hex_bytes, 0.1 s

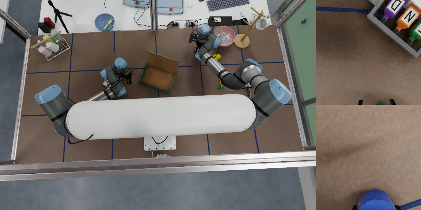R 356 1604 915, 0 100 0, 30 0 96, 57. L -240 1513 581, 9 100 -3, -11 4 99, 43. Camera 1628, -1 97 23, 100 1 0

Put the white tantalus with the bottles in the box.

8008008008097FE800CD99537C07CF8147F7912826
